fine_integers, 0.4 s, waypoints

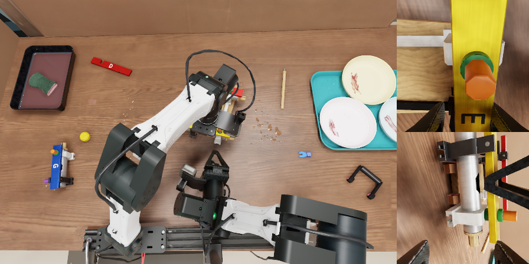R 225 7 70, 92 -7 -38, 36 -20 91, 52. L 326 24 82, 2 1 -100, -96 28 -2, 35. Camera 63 38 795, 33 2 -95, -2 -100 -3
22548,731,7014,16812,13034,10604,5239,32603,2436,8187,-18643,24983,-142,3550

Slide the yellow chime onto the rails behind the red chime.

22548,731,7014,16803,13014,10612,5192,32979,2396,5281,-18712,24916,-41,3472
